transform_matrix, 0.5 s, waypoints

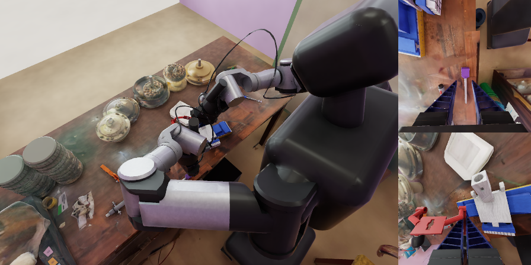R 426 12 111, 37 28 -89, -58 -67 -46, 8. L 313 176 57, -1 -3 -100, -99 14 0, 38. Camera 49 386 910, 37 -39 -85, -72 -69 0
right matrix: 0.720 -0.584 0.375 0.426 -0.688 -0.672 0.276 0.012 0.091 -0.456 -0.885 0.111; gripper: 0.008
left matrix: -0.136 -0.991 -0.005 0.313 -0.990 0.136 -0.028 0.176 0.028 0.002 -1.000 0.057; gripper: 0.038

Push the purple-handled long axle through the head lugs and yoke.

right matrix: 0.721 -0.583 0.374 0.426 -0.687 -0.672 0.277 0.012 0.090 -0.457 -0.885 0.111; gripper: 0.000
left matrix: -0.135 -0.991 -0.008 0.310 -0.991 0.135 -0.025 0.176 0.026 0.005 -1.000 0.017; gripper: 0.039
